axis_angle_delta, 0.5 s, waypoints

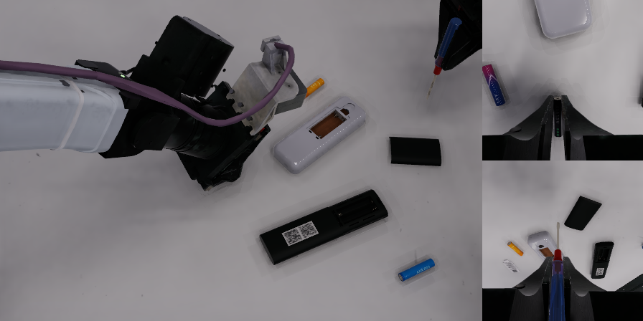R 376 -249 127, -2 -2 -100, -96 -29 2, 13. L 290 9 27, 28 -57 -78, -90 -44 -1, 10. Camera -124 7 696, 53 -1 -85, -2 -100 0

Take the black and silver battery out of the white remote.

right position: 0.0 0.0 0.1; rotation: 0.43 -0.89 0.12 0.3; gripper: 0.0
left position: -0.6 0.4 -0.8; rotation: -0.36 0.84 -0.40 1.3; gripper: 3.4
